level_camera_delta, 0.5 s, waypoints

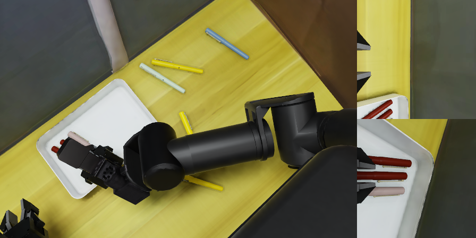R -229 832 93, -60 73 33, 49 0 87, 20. L -339 743 -35, -44 71 55, 78 -1 63, 31. Camera 857, 0 98 22, 100 0 0

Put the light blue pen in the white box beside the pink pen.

R515412513500500500512 L500500500500500500499
